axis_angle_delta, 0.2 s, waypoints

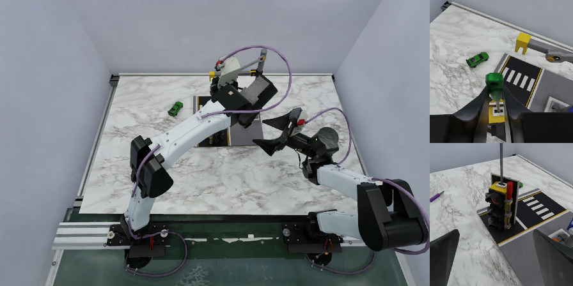R 303 -123 198, 49 87 8, 87 -49 1, 85. L 392 37 295, 86 47 -22, 48 -88 1, 14. Camera -108 40 840, 49 -1 -87, -1 -100 0

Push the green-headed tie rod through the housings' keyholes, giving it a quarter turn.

right position: 0.0 0.0 0.0; rotation: 0.18 -0.98 0.03 0.1; gripper: 8.6
left position: 0.0 0.0 -0.7; rotation: -0.77 -0.24 -0.60 0.2; gripper: 0.0
